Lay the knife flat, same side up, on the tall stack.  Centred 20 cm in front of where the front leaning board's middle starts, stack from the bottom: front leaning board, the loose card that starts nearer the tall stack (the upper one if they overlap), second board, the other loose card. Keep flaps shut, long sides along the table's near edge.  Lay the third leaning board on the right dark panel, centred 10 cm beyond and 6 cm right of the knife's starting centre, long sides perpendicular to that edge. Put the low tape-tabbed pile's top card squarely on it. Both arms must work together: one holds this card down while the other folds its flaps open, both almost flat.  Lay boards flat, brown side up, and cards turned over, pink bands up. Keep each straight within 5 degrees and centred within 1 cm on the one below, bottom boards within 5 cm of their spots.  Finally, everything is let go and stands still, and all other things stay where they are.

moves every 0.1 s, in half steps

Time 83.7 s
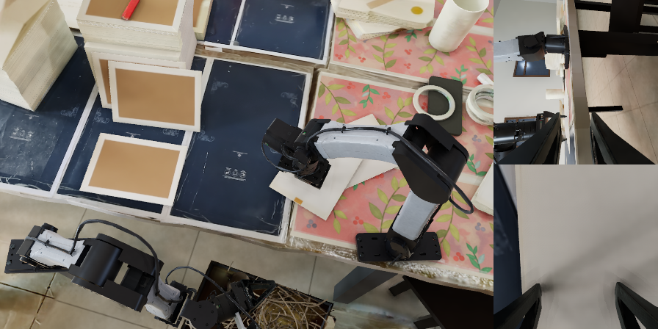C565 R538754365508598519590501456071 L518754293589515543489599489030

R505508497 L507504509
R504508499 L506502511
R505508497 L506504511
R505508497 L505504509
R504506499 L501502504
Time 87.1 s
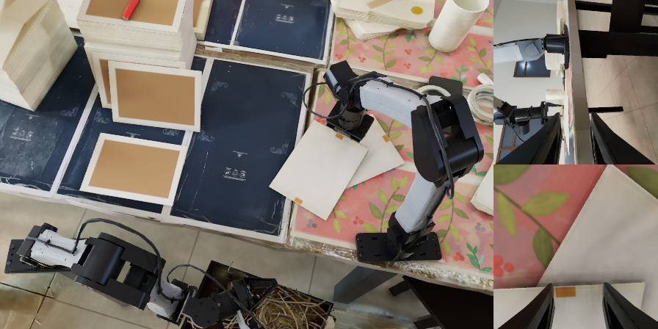C565 R568751394514598515585496447047 L519755294589514543490599489030

R497472532512492504500
R497472532512496504500
R497472530510498504500
R497472530510498504500
R498476526510498504500
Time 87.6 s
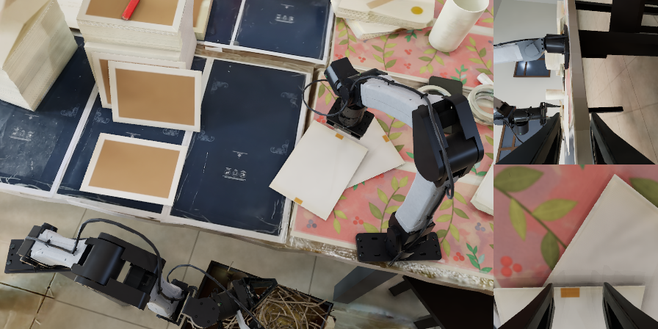C565 R568749396513598517586497449047 L519755294589514543490599489030

R500484516506498503500
R498488510
R497488508
R497492504
R500494502
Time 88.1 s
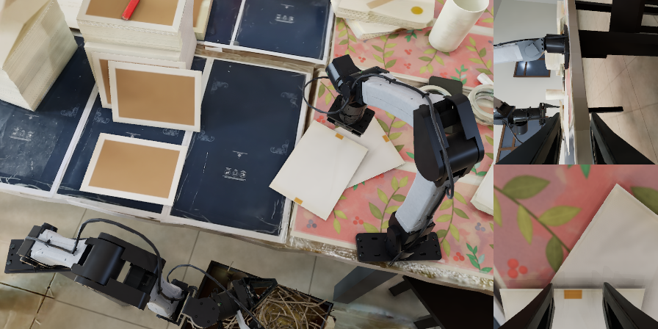C565 R568748397512598518586498449047 L519755294589514543490599489030

R500494502
R500494502
R500494502
R500496502
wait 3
R500506498
R501514496
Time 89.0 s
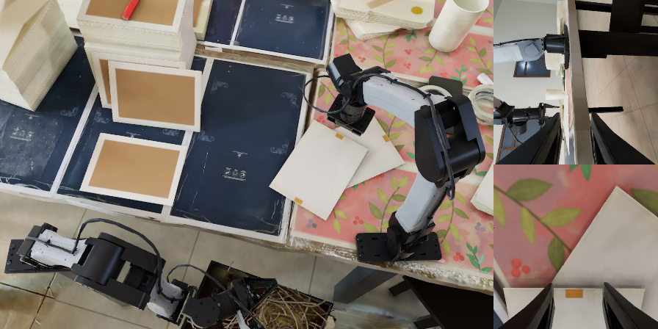C565 R568747398511597520586500449047 L519755294589514543490599489030

R501528492
R507542483496502499500
R510548473492502497500
R511548471488502498500
R510542475488502498500
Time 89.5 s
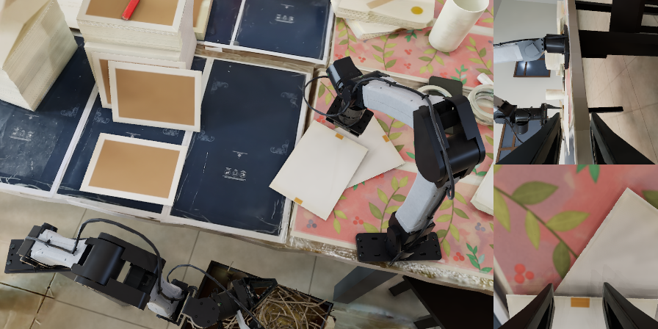C565 R567750399509597523586504449047 L519755294589514543490599489030

R510540475488502496500
R510538475488502496500
R510538473486502496500
R508536475486502496500
R510536475488502496500
R510536475489502494500
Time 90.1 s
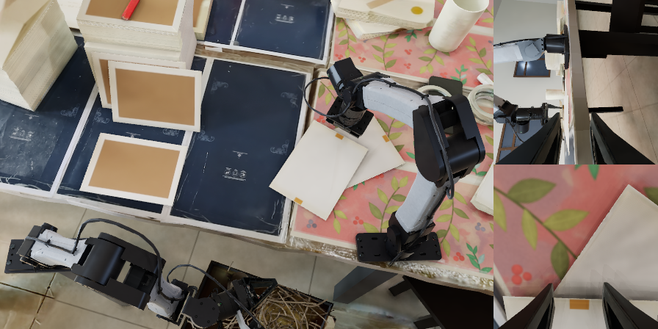C565 R568751398509597522586503449047 L519755294589514543490599489030

R507532479488502496500
R504518486492502497500
R503508492
R501502494
R501502496
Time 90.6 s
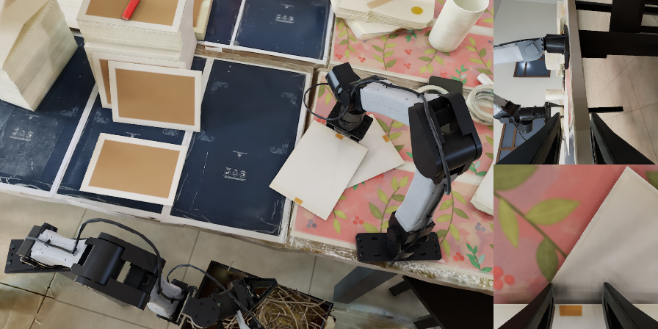C565 R568754396511598518586500448047 L519755294589514543490599489030

hold
hold
R497500493
R495500491
R488498484
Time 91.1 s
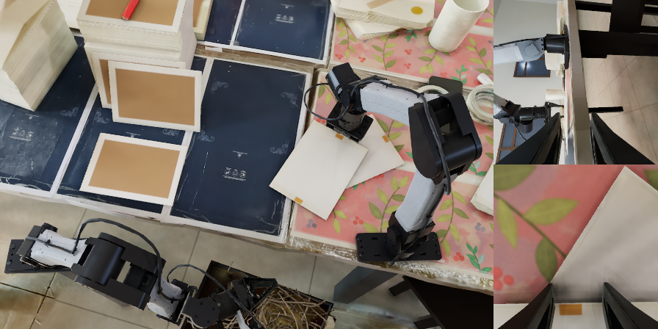C565 R569754396511598518585500447047 L519755294589514543490599489030

R483498477502498500500
R475496468
R470496461502494502500
R468496461500494502500
R468496459500494502500
